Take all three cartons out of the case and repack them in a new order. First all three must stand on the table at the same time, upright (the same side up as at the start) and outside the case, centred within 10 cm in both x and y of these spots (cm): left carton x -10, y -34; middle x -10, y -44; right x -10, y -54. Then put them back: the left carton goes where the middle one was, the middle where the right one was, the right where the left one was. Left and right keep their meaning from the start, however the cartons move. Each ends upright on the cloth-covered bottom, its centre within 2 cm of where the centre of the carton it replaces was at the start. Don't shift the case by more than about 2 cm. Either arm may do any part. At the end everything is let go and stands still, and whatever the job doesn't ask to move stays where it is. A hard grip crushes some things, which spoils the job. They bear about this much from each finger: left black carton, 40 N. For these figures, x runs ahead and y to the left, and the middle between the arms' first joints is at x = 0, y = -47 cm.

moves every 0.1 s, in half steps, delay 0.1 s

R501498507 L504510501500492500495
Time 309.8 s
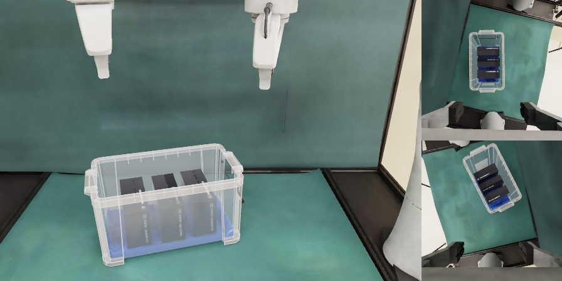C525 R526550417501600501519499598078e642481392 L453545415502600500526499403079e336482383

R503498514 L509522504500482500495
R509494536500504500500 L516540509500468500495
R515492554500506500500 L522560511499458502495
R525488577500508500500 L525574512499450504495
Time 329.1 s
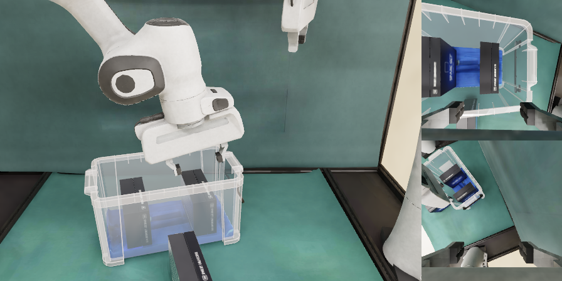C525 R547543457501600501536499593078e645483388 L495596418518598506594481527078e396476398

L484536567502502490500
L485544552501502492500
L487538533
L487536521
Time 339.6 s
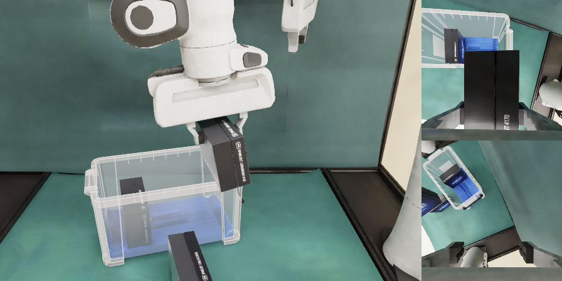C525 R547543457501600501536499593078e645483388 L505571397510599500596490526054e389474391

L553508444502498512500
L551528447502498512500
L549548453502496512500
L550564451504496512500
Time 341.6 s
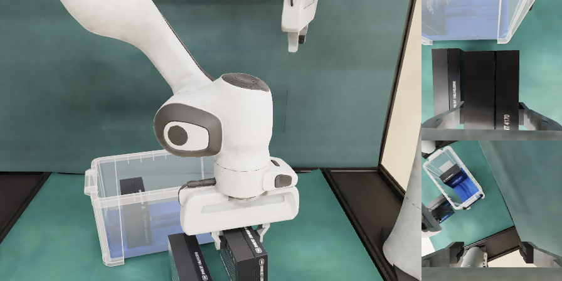C525 R547543457501600501536499593078e645483388 L513614381500600497597501526054e423490400

L522538500506498500500
L523530501504496500500
L523530501505496498500
L523530501505498498500
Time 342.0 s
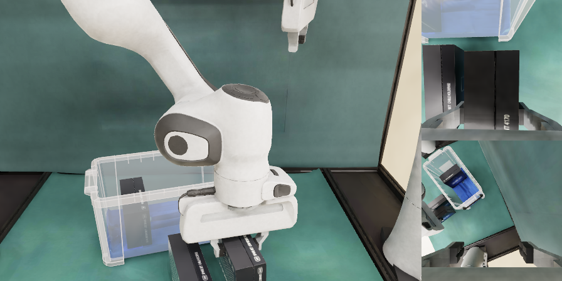C525 R547543457501600501536499593078e645483388 L513618381499600497596501526054e425492400

L521532502507498499500
L522532500506498500500
L522528500506498500500
L522522500504498500500
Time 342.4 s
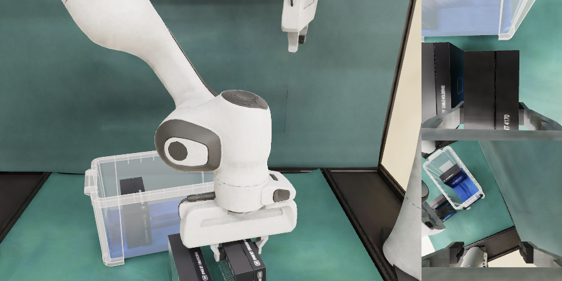C525 R547543457501600501536499593078e645483388 L513620381499600498597501526054e426493400

L523516501505496498500
L522514500505496498500
L521512502507498499500
L519512501506498500500
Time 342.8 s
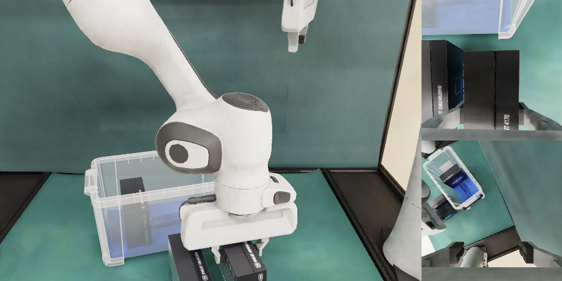C525 R547543457501600501536499593078e645483388 L513621381500600498596501526054e427494400

L518512499
L513510499
L506508500
hold
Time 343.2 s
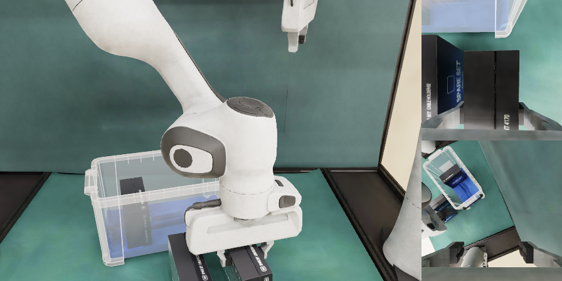C525 R547543457501600501536499593078e645483388 L516623380500600499596500527054e429496400

L497498503
L497494503
L497492501
L496494500
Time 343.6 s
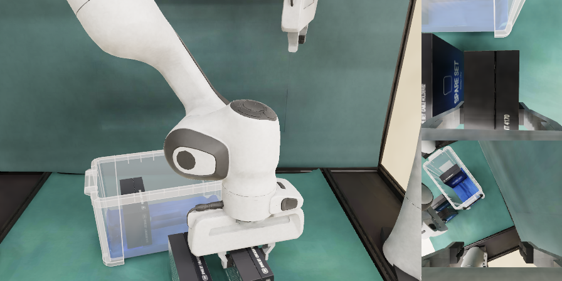C525 R547543457501600501536499593078e645483388 L516623381499600500596501527054e430496400

L496494500
L496494500
L496494500
L496494500
L496494500
L496496500
L494498500
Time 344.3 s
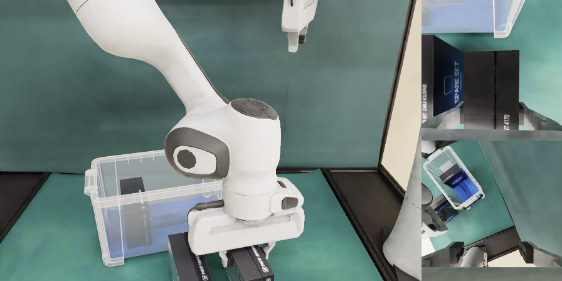C525 R547543457501600501536499593078e645483388 L516623381499600500596501527054e430496400

L494500500
L494506500
L494512500
L496516499
L498520499
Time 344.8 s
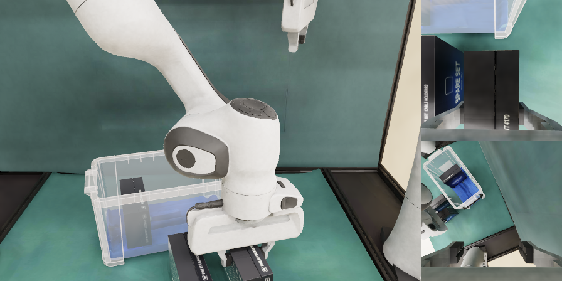C525 R547543457501600501536499593078e645483388 L516623381499600500596501527054e429496400

L500524500
L502528501
L504528500
L507524499
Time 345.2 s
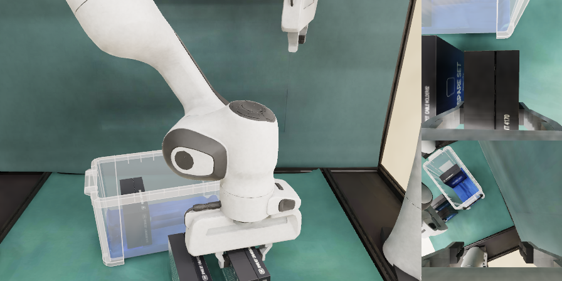C525 R547543457501600501536499593078e645483388 L515624381498600501596502527054e430496400

L509522499497498497524
L509520499498498495524
L509520499498498495514
L509520499
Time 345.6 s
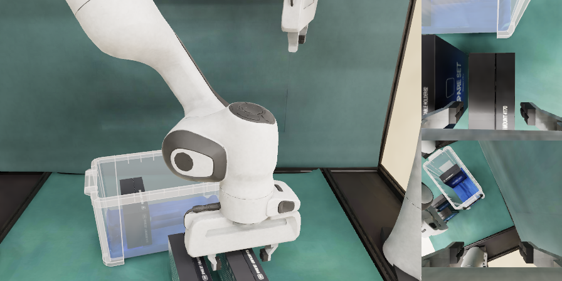C525 R547543457501600501536499593078e645483388 L515625381498600501596502527079e430497400

L507520499
L504516500
L503494499
L504470500
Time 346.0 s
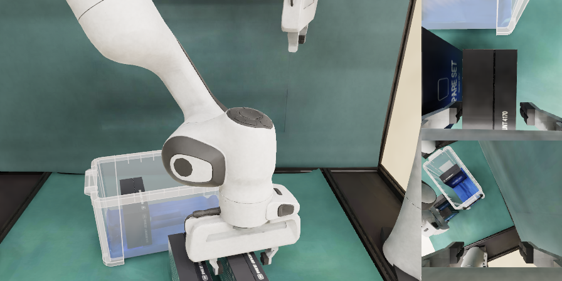C525 R547543457501600501536499593078e645483388 L515627381500600500596500528078e431497400

L504430500499500502500
L504394500
L491356505499500508500
L476332512497500514500
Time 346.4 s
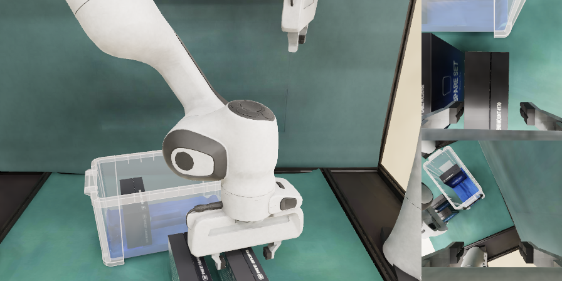C525 R547543457501600501536499593078e645483388 L517621381500600501596499528078e428495400

L441342539493502519500
L411364561492502520500
L394412570490502520500
L386452568491502518500
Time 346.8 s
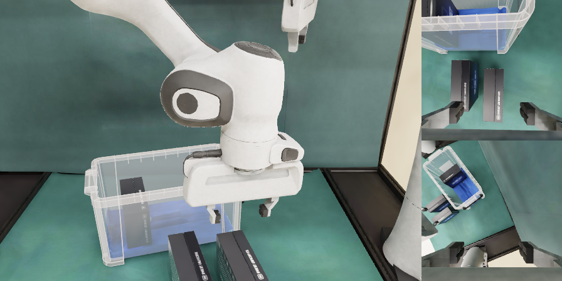C525 R547543457501600501536499593078e645483388 L512601386494600500596506529078e416486398

L385478560490502515500
L408488536491502511500
L410488535491502511500
L412484538491502511500
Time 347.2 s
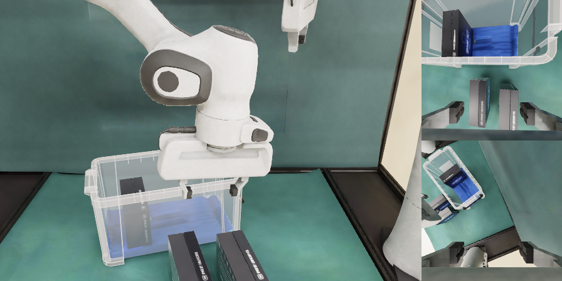C525 R547543457501600501536499593078e645483388 L501598396488599499595512529078e408481399

L404480545490502513500
L419478541492502510500
L416478542492502510500
L412478542490502509500
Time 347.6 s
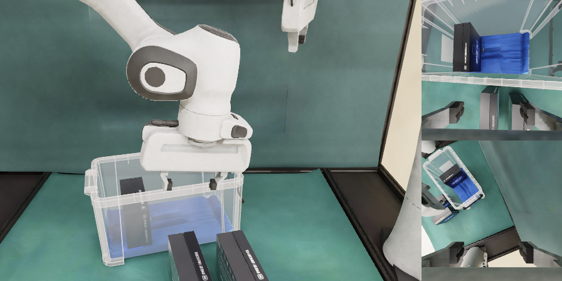C525 R547543457501600501536499593078e645483388 L490599403483598498594517529078e402478398

L404480545489502511500
L419480536490502509500
L416482537490500509500
L413482538490500509500
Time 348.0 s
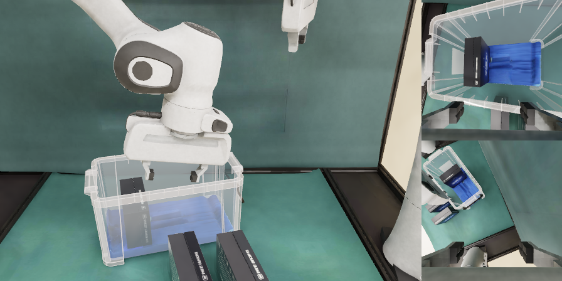C525 R547543457501600501536499593078e645483388 L480598411478598496593522529078e397476398

L405482544489502511500
L422482533490502509500
L425492532490500509500
L429502525490500509500
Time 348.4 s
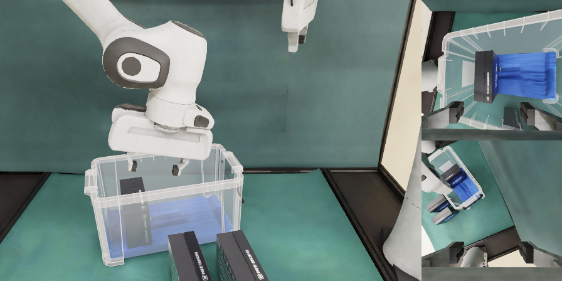C525 R547543457501600501536499593078e645483388 L470598418474596495592527529078e393475397

L432510524489502511500
L444506516491502507500
L456510513493502508500
L467514508493504508500
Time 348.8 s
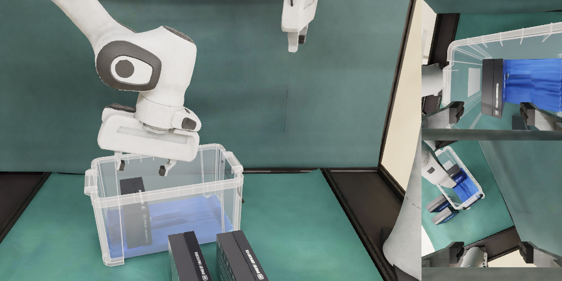C525 R547543457501600501536499593078e645483388 L463601422470595492591531529078e391475398

L472518506493504506500
L476520506493504506500
L480522507493504506500
L486522507493504506500
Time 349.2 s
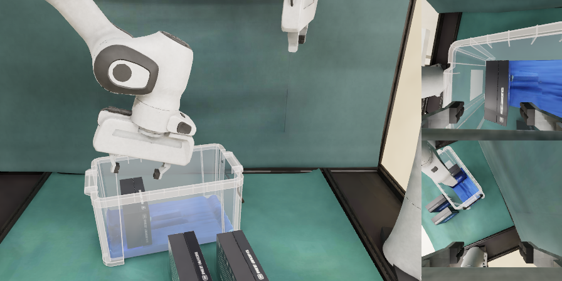C525 R547543457501600501536499593078e645483388 L460603422468594491590533529078e392475399

L489524506494504504500
L493524508494504504500
L495522507495504502500
L495514507497504503500
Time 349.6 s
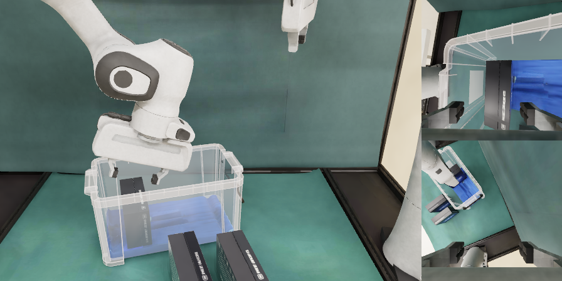C525 R547543457501600501536499593078e645483388 L459607423466593490589536529078e394476400

L497508507
L498502506
L500500506
L500498506
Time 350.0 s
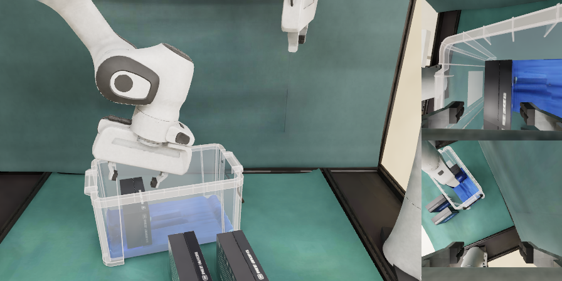C525 R547543457501600501536499593078e645483388 L459608423465593491589536528078e395476401

L500498506
L500498506
hold
hold
hold
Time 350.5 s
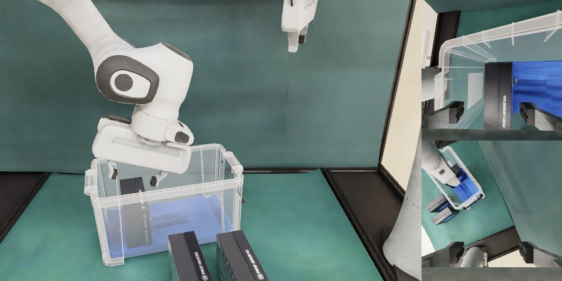C525 R547543457501600501536499593078e645483388 L458608424465593490589536528078e395476401

L501500496
L500500496
hold
hold
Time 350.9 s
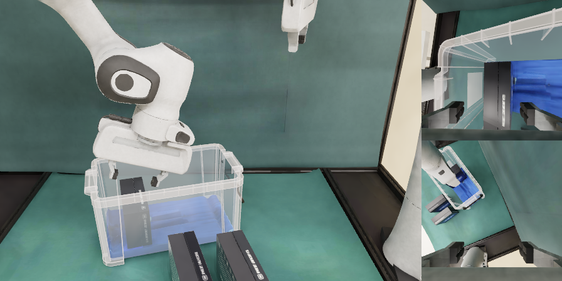C525 R547543457501600501536499593078e645483388 L459608424465593490589536527078e395476401

hold
hold
L500504500
L500508500
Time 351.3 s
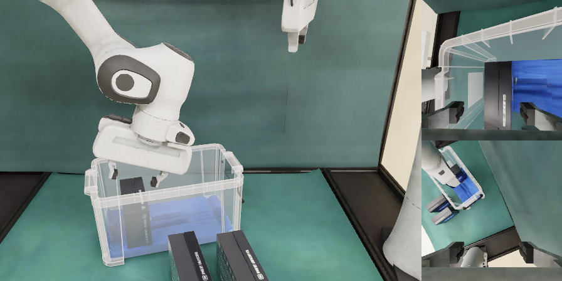C525 R547543457501600501536499593078e645483388 L459608423464593490589537526078e396477401

L499516497
L499524497
L498532499
L500538500
L500542500
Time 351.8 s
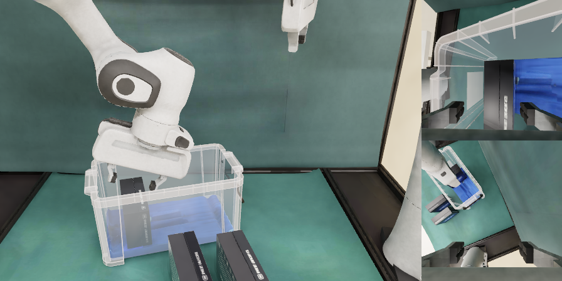C525 R547543457501600501536499593078e645483388 L458610423463592489589538526078e397477402

L497544501
L497544503
L497542503
L496536505
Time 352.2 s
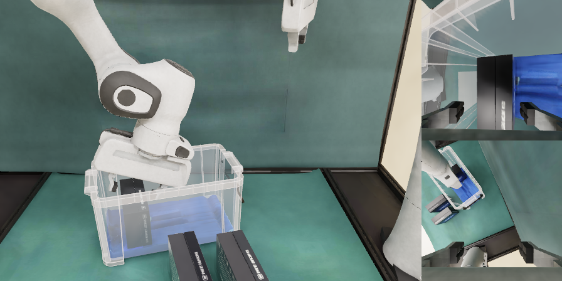C525 R547543457501600501536499593078e645483388 L458616422463592488589539525078e401479405

L496532505504498495500
L498526506504498495500
L498520506506498496500
L498514506505498498500
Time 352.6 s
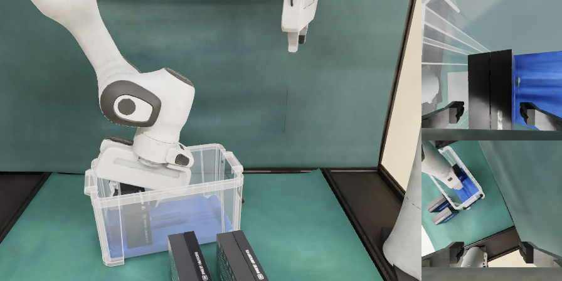C525 R547543457501600501536499593078e645483388 L458620422463592488589539524078e404480407

L499510504505498498500
L500506504506496496500
L500506504506496496500
L502506505506496496500
L502508505506496496500
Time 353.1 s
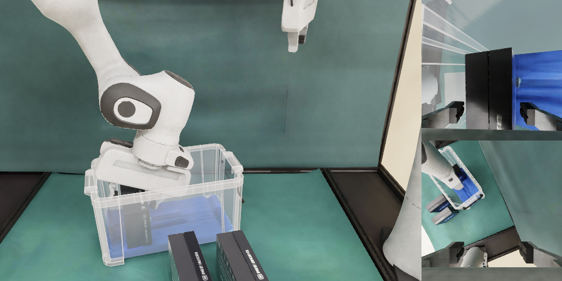C525 R547543457501600501536499593078e645483388 L458621422463592488589539524078e405481407

L505508504506498496500
L507508503
L512506503
L516504502501500496500
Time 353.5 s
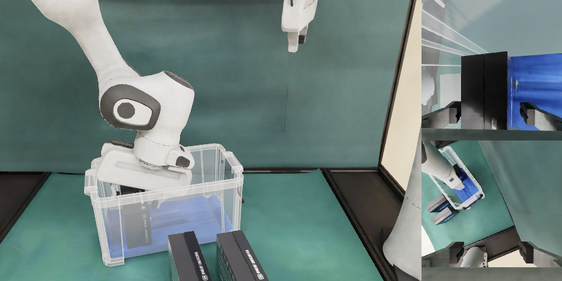C525 R547543457501600501536499593078e645483388 L459622423465593489589537526078e405481408

L516502502
L516500502503500493500
L518498503504500491500
L518494503504500489500
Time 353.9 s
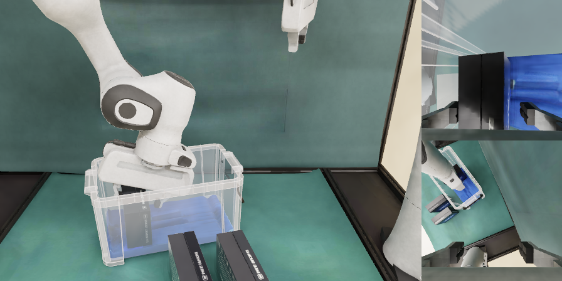C525 R547543457501600501536499593078e645483388 L460622424466593490590536526078e406481408

L520490504505500487500
L514490503504500489500
L506490500503500493500
L501490498502500494495
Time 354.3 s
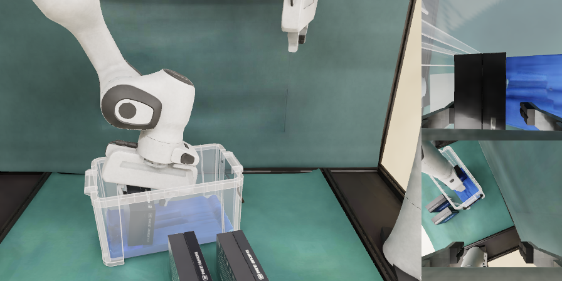C525 R547543457501600501536499593078e645483388 L462622425470595491591531526078e406481408

L499490497501500496495
L499490497501500496495
L497490497503500497495
L496490499503500499495
